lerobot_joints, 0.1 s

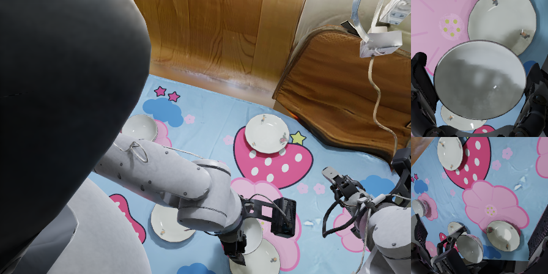R joints -60 -59 80 -106 -33 30 86, 463 -191 221, 37 46 -81, 0 -87 -50, 121. L joints 50 -85 -23 -98 63 19 -83, 300 -101 105, 20 -27 -94, -79 -61 0, 102. Camera 116 -173 950, 30 31 -90, 71 -70 0
{"right_j1.pos": -60.3, "right_j2.pos": -58.5, "right_j3.pos": 79.8, "right_j4.pos": -106.2, "right_j5.pos": -33.4, "right_j6.pos": 29.8, "right_j7.pos": 86.3, "right_grip.pos": 100, "left_j1.pos": 50.4, "left_j2.pos": -85.2, "left_j3.pos": -22.5, "left_j4.pos": -97.9, "left_j5.pos": 63.3, "left_j6.pos": 18.8, "left_j7.pos": -83.3, "left_grip.pos": 84}

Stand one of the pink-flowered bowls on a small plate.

{"right_j1.pos": -60.3, "right_j2.pos": -58.5, "right_j3.pos": 79.8, "right_j4.pos": -106.2, "right_j5.pos": -33.4, "right_j6.pos": 29.8, "right_j7.pos": 86.3, "right_grip.pos": 100, "left_j1.pos": 49.0, "left_j2.pos": -92.6, "left_j3.pos": -20.1, "left_j4.pos": -88.4, "left_j5.pos": 63.3, "left_j6.pos": 17.5, "left_j7.pos": -80.0, "left_grip.pos": 76}
